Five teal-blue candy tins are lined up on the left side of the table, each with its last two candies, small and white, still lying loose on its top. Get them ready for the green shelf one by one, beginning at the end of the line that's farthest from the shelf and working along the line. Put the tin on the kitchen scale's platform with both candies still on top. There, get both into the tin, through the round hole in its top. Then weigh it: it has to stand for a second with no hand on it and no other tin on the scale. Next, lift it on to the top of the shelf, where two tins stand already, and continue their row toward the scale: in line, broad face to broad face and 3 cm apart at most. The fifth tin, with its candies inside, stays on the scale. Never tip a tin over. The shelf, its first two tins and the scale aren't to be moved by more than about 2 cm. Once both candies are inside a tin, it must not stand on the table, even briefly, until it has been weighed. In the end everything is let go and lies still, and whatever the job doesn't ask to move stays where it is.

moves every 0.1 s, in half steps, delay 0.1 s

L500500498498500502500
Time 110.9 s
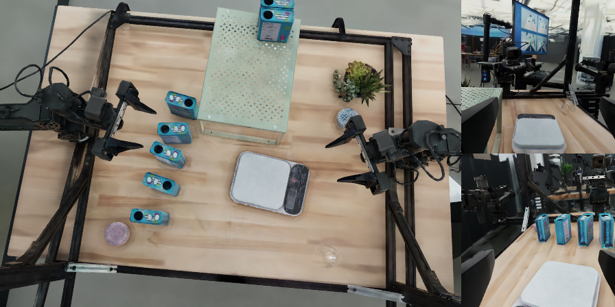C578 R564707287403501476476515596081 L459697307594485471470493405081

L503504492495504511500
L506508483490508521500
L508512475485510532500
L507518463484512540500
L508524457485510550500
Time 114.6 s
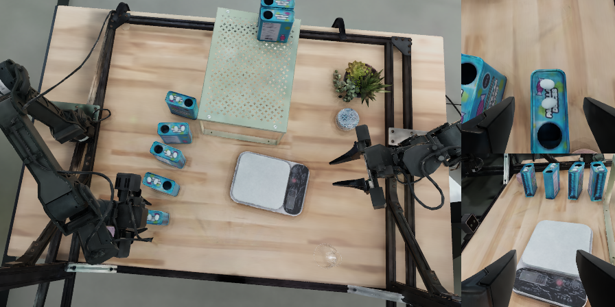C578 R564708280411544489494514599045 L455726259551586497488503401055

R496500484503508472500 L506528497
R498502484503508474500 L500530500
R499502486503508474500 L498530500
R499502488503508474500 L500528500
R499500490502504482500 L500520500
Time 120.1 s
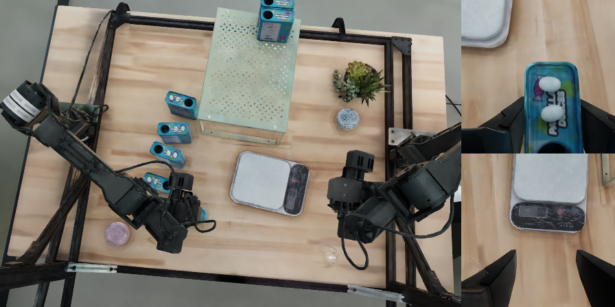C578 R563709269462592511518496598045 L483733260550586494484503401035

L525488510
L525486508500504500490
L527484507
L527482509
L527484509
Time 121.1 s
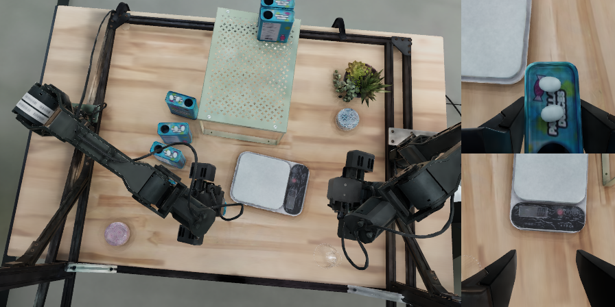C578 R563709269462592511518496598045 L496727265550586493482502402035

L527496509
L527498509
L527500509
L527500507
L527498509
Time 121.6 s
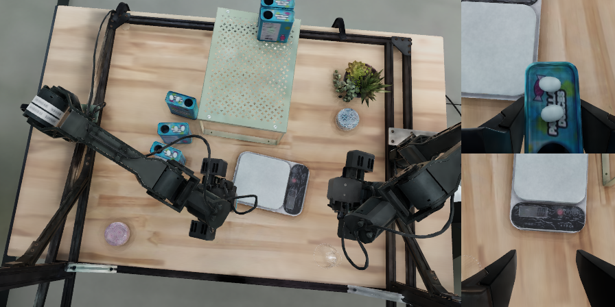C578 R563709269462592511518496598045 L503727267550587493482502402035

L527498509
L527502509
L527502509
L527500509
L527498509
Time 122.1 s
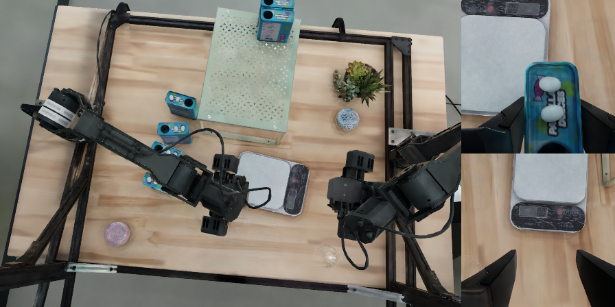C578 R563709269462592511518496598045 L509727269549587493482502402035

L527498507
L527500509
L527500509
L527500509
L527500509
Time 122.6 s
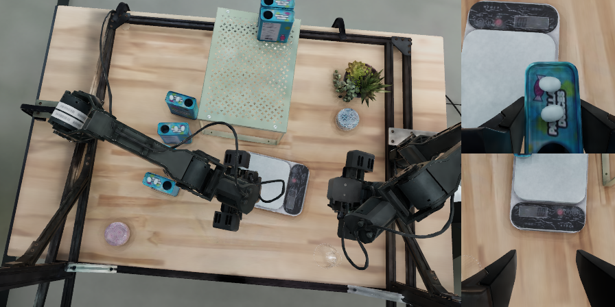C578 R563709269462592511518496598045 L516727272549587492482502402035

L527500509
L527498509
L527498509
L527500509
L527500509
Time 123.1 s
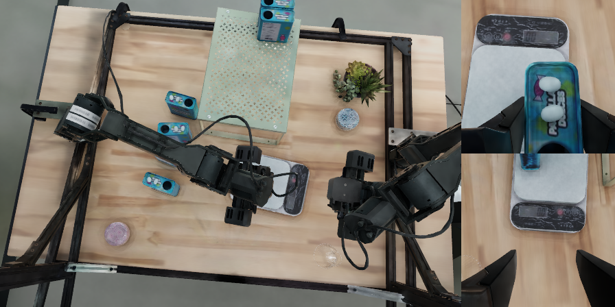C578 R563709269462592511518496598045 L523727275549587492482501402035

L527500509
L525500510
L519508506
L512514503
L506516501
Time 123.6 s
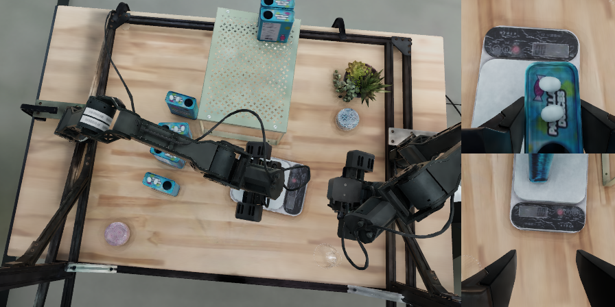C578 R563709269462592511518496598045 L529728277549587492482501402035

L502516502
L498512500
L498508500
L498510500500502502519
L498510500500502502519
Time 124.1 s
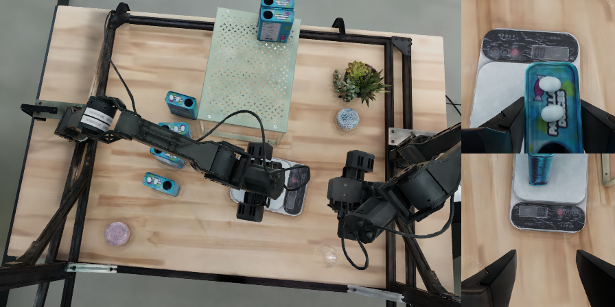C578 R563709269462592511518496598045 L529728276550586492482501402038

L498510500500502502515
hold
hold
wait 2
L494490503
L488474503
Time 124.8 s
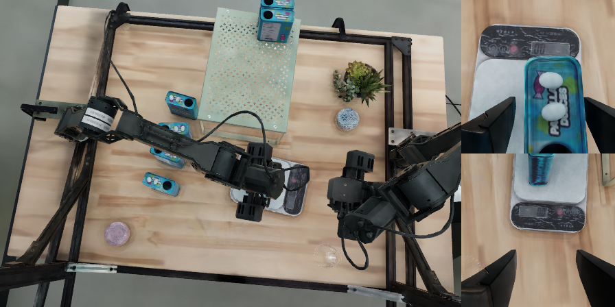C578 R563709269462592511518496598045 L529730277549587491481501402053

L480460504
L476450504
L480456504
L484464504
L490480501
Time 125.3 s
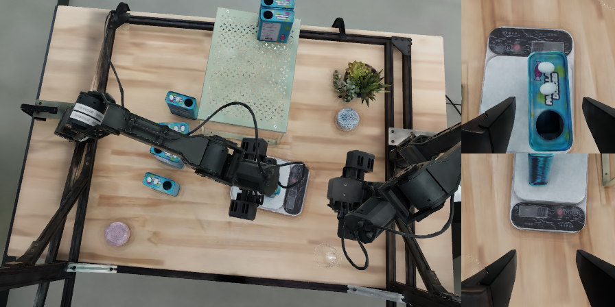C578 R563709269462592511518496598045 L524720277549587491481501402053

L498492500
hold
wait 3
L494498499
L482494496
L459488488500502500500
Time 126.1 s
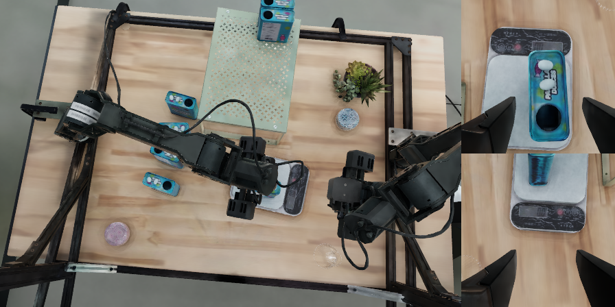C578 R563709269462592511518496598045 L522718277549587491481501402053

L438482484500504500500
L422482483500506502500
L406484487500506502500
L395488490500506500500
L385496497500506500500
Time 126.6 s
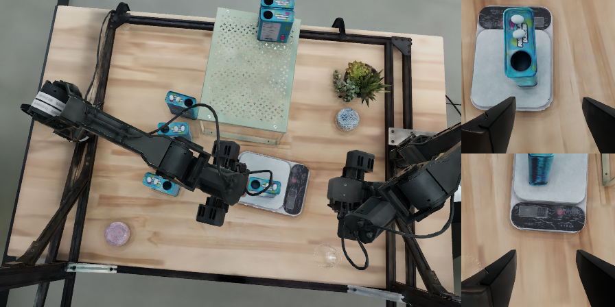C578 R563709269462592511518496598045 L505714274548587489477501403053

L382502501500508502500
L380510509500508502500
L383518515502508500500
L389528521502508500500
L400532524500506500500
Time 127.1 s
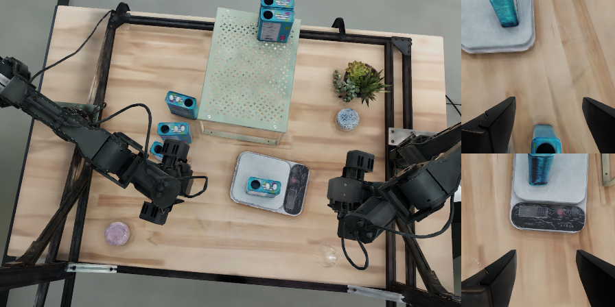C578 R563709269462592511518496598045 L475715275547587487470502405053

L412534527500506500500
L426534525500506500500
L440532522
L456526518500504500500
L475516510
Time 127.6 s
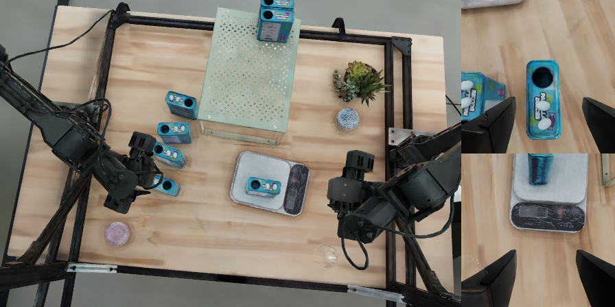C578 R563709269462592511518496598045 L455723281547587485466502406053

L492506505
hold
hold
hold
hold
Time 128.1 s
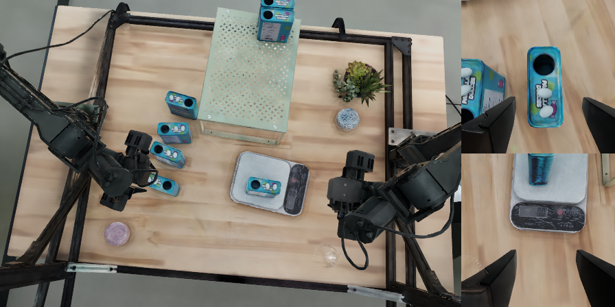C578 R563709269462592511518496598045 L454724282547587484466502406053

R494500501
R482496500500500496500
R466492497501498488500
R450492499500498484500
R438496502500500480500
R428502505498500478500
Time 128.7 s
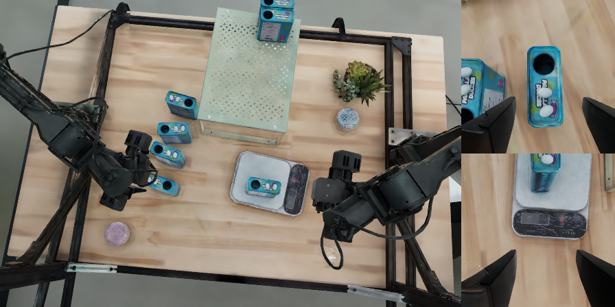C578 R555708269470595511518495598045 L454724282547587484466502406053

R423508511496500478500
R423512517494500480500
R430516523494500480500
R440520524492500485500
R456518520493500489500
